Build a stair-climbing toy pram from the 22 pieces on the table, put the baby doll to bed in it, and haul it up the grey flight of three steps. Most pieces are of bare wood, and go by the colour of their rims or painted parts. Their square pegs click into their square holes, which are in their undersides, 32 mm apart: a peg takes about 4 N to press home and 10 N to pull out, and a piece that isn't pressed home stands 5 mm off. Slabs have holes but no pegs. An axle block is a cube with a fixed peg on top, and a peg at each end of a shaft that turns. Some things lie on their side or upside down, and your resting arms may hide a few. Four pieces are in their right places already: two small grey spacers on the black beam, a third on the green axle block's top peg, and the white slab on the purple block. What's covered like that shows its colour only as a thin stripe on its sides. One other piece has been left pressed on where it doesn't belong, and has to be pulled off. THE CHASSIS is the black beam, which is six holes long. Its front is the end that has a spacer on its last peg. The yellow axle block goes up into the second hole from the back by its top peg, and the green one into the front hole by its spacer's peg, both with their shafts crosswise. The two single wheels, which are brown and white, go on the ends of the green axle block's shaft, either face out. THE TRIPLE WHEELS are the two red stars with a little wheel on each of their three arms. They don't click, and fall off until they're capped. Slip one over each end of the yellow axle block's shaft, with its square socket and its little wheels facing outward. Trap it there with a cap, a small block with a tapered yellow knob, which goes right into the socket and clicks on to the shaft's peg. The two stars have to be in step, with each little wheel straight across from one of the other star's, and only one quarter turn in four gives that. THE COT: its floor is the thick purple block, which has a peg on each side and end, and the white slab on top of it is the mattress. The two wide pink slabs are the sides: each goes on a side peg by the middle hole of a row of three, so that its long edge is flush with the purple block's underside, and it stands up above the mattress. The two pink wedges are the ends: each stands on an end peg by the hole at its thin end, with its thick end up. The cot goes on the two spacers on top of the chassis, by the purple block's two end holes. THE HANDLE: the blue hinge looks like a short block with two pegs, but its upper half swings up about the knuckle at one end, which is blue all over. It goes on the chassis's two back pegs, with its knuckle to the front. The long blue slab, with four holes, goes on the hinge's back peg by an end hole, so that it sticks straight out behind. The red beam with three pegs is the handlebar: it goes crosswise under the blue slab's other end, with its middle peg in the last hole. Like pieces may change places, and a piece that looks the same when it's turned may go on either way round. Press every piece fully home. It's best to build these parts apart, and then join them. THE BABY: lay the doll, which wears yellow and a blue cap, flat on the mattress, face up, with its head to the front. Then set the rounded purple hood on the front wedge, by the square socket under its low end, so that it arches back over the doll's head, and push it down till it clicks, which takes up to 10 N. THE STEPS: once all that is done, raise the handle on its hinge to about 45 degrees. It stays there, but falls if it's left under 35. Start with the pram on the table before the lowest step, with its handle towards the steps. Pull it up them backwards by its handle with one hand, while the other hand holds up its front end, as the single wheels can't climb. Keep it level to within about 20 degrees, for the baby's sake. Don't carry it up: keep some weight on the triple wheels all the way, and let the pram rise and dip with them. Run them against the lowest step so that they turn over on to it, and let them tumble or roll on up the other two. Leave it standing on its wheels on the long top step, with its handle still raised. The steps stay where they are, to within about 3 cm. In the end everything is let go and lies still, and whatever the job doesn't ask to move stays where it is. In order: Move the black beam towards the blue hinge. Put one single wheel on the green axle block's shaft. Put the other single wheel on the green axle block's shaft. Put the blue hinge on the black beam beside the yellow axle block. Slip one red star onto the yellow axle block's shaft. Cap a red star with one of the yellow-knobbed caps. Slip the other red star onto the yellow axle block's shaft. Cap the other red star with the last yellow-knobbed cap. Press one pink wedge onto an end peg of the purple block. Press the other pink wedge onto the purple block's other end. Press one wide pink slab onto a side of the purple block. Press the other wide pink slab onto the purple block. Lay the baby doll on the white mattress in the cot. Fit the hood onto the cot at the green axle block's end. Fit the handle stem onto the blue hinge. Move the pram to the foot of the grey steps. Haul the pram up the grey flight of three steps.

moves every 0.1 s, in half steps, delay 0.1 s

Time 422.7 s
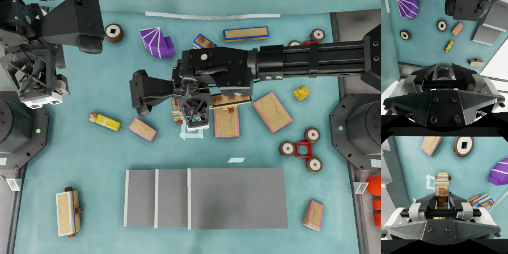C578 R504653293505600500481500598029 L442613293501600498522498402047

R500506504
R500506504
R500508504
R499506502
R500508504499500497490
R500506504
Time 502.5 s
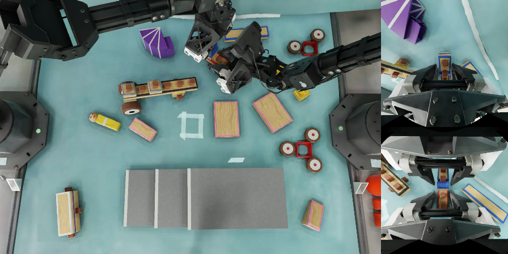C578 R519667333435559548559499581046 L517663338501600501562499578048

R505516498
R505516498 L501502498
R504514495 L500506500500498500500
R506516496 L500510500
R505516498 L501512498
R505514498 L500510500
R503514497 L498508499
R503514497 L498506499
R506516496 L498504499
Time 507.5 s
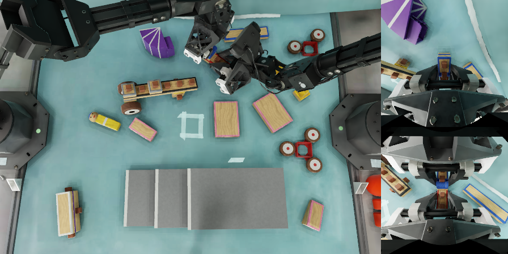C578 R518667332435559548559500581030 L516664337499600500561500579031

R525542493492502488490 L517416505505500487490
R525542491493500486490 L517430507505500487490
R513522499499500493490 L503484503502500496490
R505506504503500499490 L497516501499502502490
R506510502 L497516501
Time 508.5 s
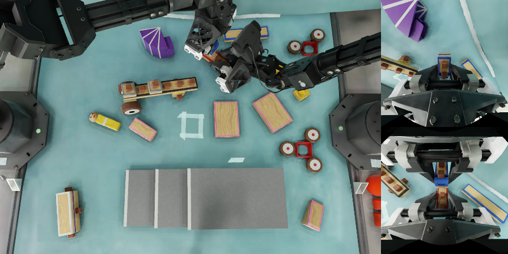C578 R519667333436559549560500580030 L517659338502600501561498579031

R505512498
R505512498
R506512496
R505512498
R506512496
R504512495
R506512496
R506512496
R506512496
R505512498
R505514498
R504512495
R505512498502498496517
R504512495501498498517
R504512495501498498514
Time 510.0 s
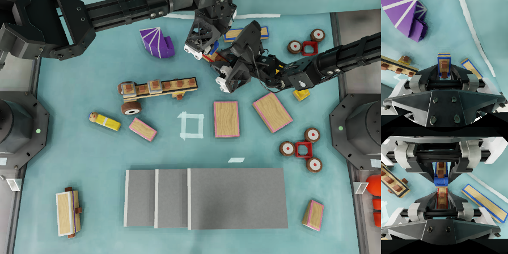C578 R519666333436559549560499580044 L517659338502600501562498578031

R506512496
R506514496
R509516495
R506514496
R508514497
R508514497
R508516497
R506514496
R506514496
R507514494
R508514497
R508516497
R508514497
R508514497
R508514497
R506514496
R507516494
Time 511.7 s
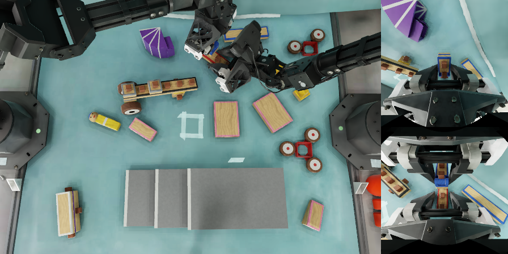C578 R519666333435559549560499580046 L517659338502600501562498578031

R505512498
R505510498
R505508498
R505510498
R506510496
R505510498
R506510496
R506510496
R505510498
R505508498
R506510496
R505510498
R505510498
R505510498
R521496487
R537484474
R530458465491498490500
R514440456485492485500
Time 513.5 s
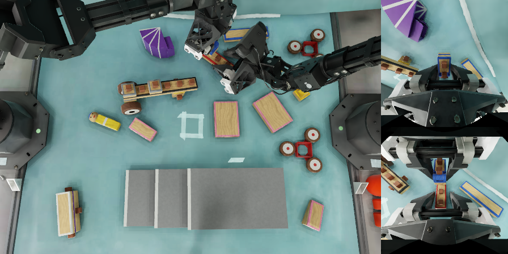C578 R523664331437561548560498580046 L517659338502600501562498578031

R484420430472476488500
R458408410461464494500
R451398395459454494500
R464400391461450490500
R496406403468452478500
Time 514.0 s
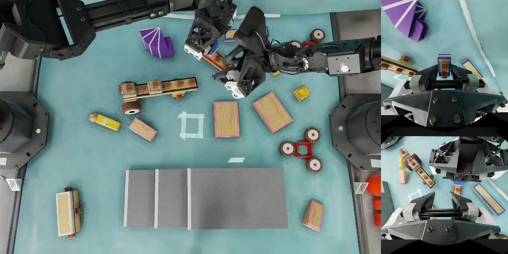C578 R519648315436574518542515589046 L517659338502600501562498578031

R523408416476456470500
R558410444488468458500
R581410467495476450500
R603410492503488447500
R618410509510496446500
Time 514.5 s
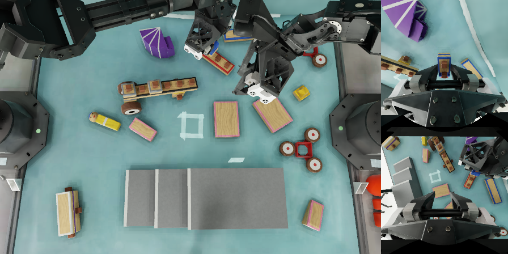C578 R530630300459591491525521595046 L517659338502600501562498578031

R617420517512504451500
R611430519512510455500
R597452511509508463500
R585470506507506468500
R560480502503504477500
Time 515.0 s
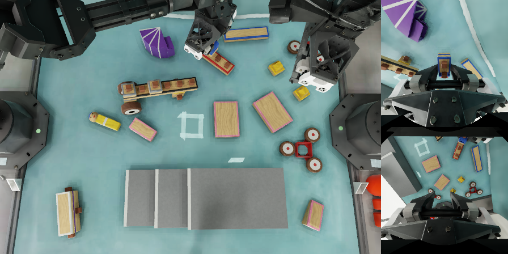C578 R555616301493600497532505595046 L517659338502600501562498578031

R546486500503502484500
R525492502502502490500
R508498501
hold
hold
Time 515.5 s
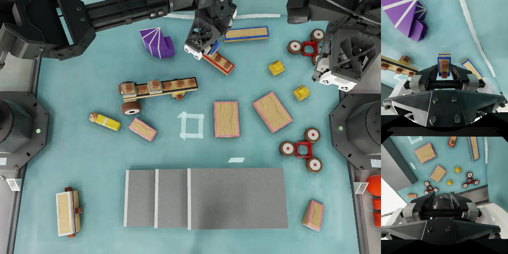C578 R563613301501600499534501594046 L517659338502600501562498578031

R497504501
hold
R497504501
hold
hold
hold
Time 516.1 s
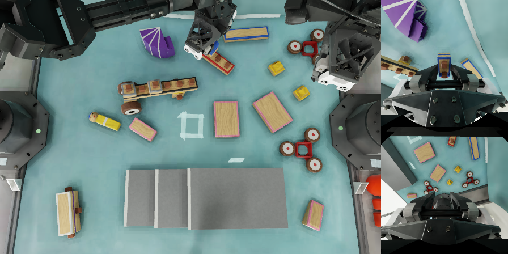C578 R563614301502600499534500594046 L517659338502600501562498578031

L500478500500502500490
L499454497500506500490
L498452490499534502490
L498454480501560503490
L497456471499578502490
L496456464499586502490
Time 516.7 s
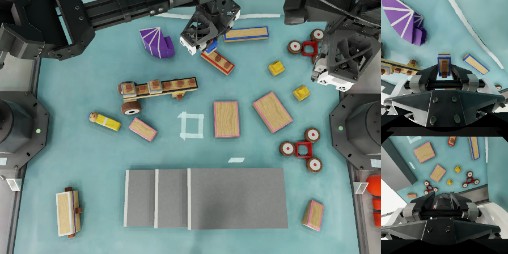C578 R563614301502600499534500594046 L515654335498600499583502556031

L495458461499590502490
L494460463497590501490
L490466463496590505490
L486468466496588505490
L486468466496588505490
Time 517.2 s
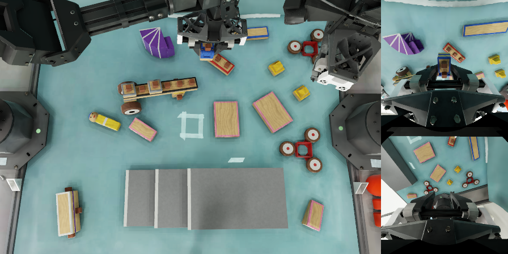C578 R563614301502600499534500594046 L513649326494600498599505486031

L487468464494588504490
L486468466491588505490
L485470463491588505490
L485468468491588505490
L484466465490588504490
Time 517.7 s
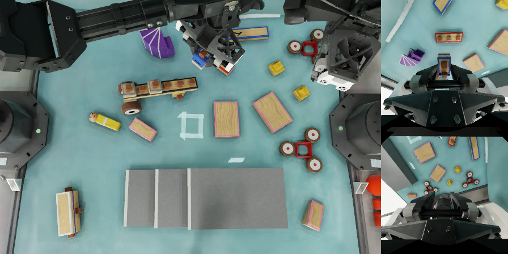C578 R563614301502600499534500594046 L509644318488599496565505424031

L485472470490580504490
L487474470490574502490
L487480475493560501490
L487484479493552501490
L488500486496532500490
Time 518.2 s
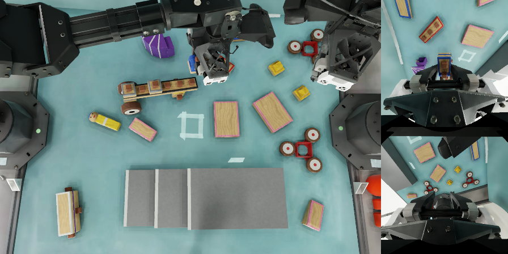C578 R563614301502600499534500594046 L505641313483598496516499401031

L491514492498514499490
L495512496
hold
L499494497
L500490496
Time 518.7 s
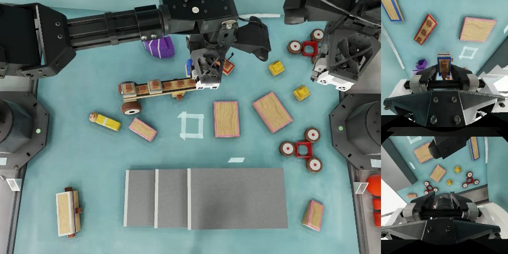C578 R563614301502600499534500594046 L503644312482598496510498401031

L499490497
L499490497
L502488496
L502490496
L501490498
L500492496
L501492498
L501492498
L501492498
L502490496
L502498494503502497490
L503504493
L501508492
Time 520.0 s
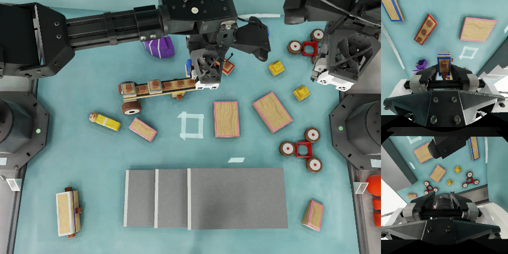C578 R563614301502600499534500594046 L503645312483598497510499400031

L499512493
L498514495
L497514497
L500506496
L500502496
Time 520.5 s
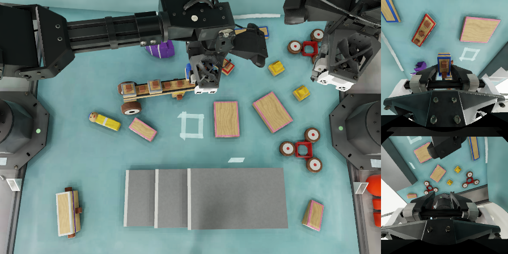C578 R563614301502600499534500594046 L503648311483598498509499400031

L498500499
L497504501500500500490
L497504503
hold
hold
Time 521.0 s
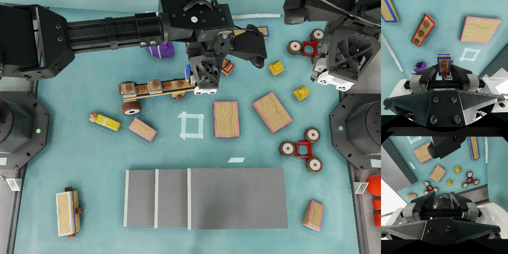C578 R563614301502600499534500594046 L503649311483598498509499400031

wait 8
L478490486504484500490
L456482475506470501490
L467482480504478500490
L487490486503492499490
L497500492
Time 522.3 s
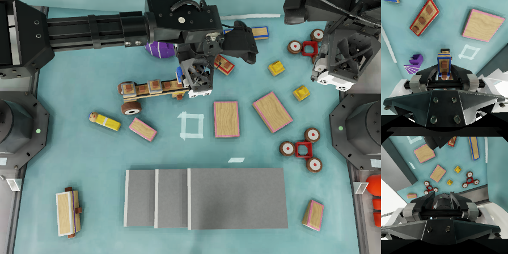C578 R563614301502600499534500594046 L498647309483598498522502402031

L499502493
L500500496
hold
L500504500
L498510499499500502490
L500508500
L498508499
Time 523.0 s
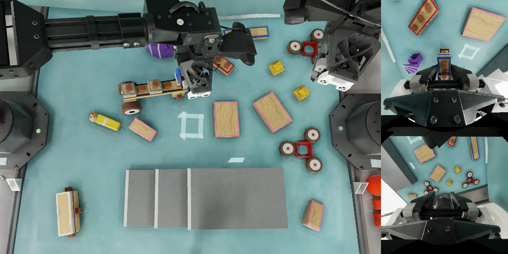C578 R563614301502600499534500594046 L497648309483598498522502402031

L500506500
L499506497
L499506497
L501506498
L499506497
L500506500
L499506497
L499506497
L501506498
L500506500
L500506500
L497508497499504502490
L498508495500506500490
L498512495
L497514497
L499512497
L499514497
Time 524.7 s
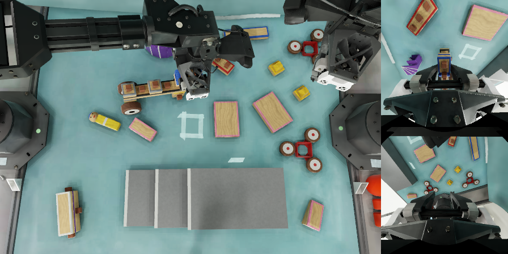C578 R563614301502600499534500594046 L497650309483598498520502402031

L499508497
L500506496
L501504498
L500504500498500499490
L500504500
hold
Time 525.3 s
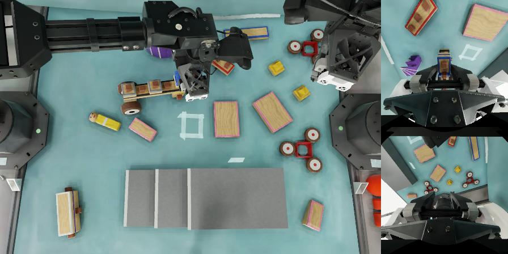C578 R563614301502600499534500594046 L497651308483599498520502402031

hold
hold
L499504497500502500490
L499506497502504501490
L499504497
L499504497
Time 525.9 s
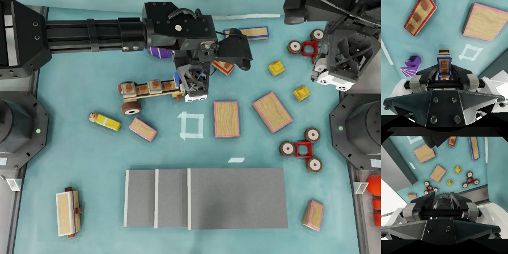C578 R563614301502600499534500594046 L496652308483599498520502402031

L502506496
L499506497
L499506497
L500506496
L499508497
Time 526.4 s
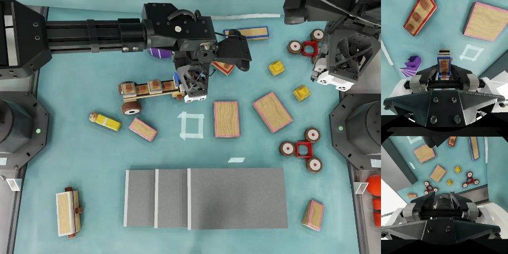C578 R563614301502600499534500594046 L496653308483599499520502402031

L500506496
L500508496
L499506497
L499506497
L498508499
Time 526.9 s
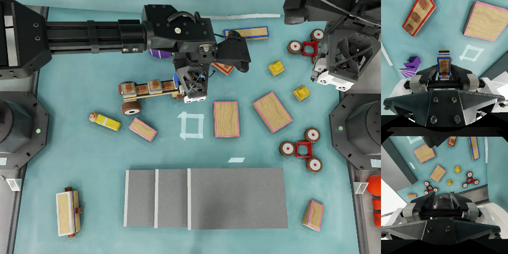C578 R563614301502600499534500594046 L496654308483599499520502402031

L499506497
L497508497
L500502500
L502500501500498500490
hold
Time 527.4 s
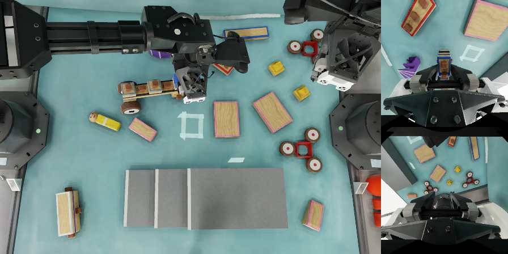C578 R563614301502600499534500594046 L496654308483599499520502402031

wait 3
L501508498496500505490
L498516499492500509490
L492530499493500512490
L487542501495498513490
L482544501495498513490
L475552502496498516490
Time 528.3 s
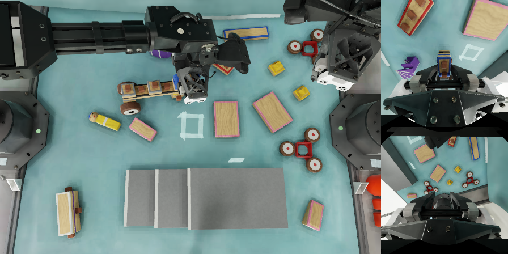C578 R563614301502600499534500594046 L496655307480598496520500402031

L478548501496498516490
L480542502496498514490
L481538503497500512490
L482538501497500512490
L494516504500500504490
L505492509504500495490
L503494508
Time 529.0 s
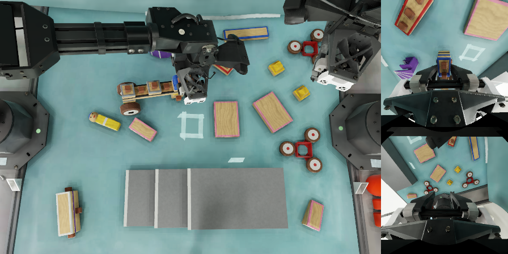C578 R563614301502600499534500594046 L495656307479598495520499402031

L502496505
L500498504
L498498506
L498498506
L498500506
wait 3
